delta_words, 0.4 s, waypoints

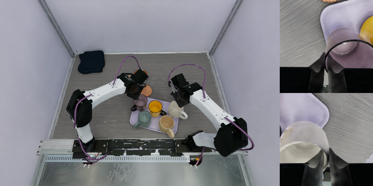R 225 835 391, 4 94 33, 89 -18 42, 8. L -53 845 446, 14 93 34, 87 4 -49, 5. Camera 962, -2 87 49, 100 3 0

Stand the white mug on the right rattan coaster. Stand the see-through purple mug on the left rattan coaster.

R left 3 up 15 away 5 tipaway 2 tipleft 1 close 8 L right 7 up 17 away 9 tipaway 2 cw 1 tipright 2 close 5
